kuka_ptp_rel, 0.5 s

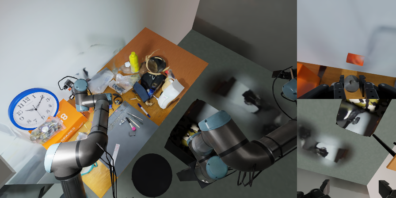R joints 2 -95 93 -106 -70 -41, 241 -821 413, 35 -28 -89, 68 73 4, 88. L joints 72 -41 71 -140 -65 130, 874 278 70, 43 31 -85, 59 -81 0, 31. Camera 95 60 1266, 38 -19 -91, -44 -90 0

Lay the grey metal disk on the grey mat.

L: PTP_REL {A1 -0.28, A2 -2.07, A3 -0.05, A4 2.25, A5 0.10, A6 -0.30}
L: GRIP(0.4)
